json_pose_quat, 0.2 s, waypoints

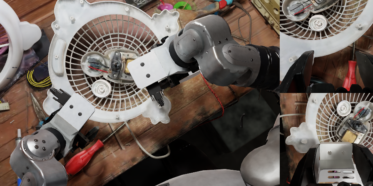R 242 -81 171, 9 41 -91, 99 8 14, 40. L 226 71 112, 29 -50 -82, -91 -42 -6, 54. Camera 87 9 782, 21 -9 -97, -39 -92 0
{"right": {"position": [0.242, -0.081, 0.171], "rotation": [0.104, -0.650, -0.729, -0.187], "gripper": 0.040}, "left": {"position": [0.226, 0.071, 0.112], "rotation": [0.135, 0.798, -0.523, 0.268], "gripper": 0.054}}

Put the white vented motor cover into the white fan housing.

{"right": {"position": [0.249, -0.045, 0.172], "rotation": [0.099, -0.648, -0.732, -0.186], "gripper": 0.023}, "left": {"position": [0.212, 0.093, 0.111], "rotation": [0.160, 0.773, -0.537, 0.297]}}
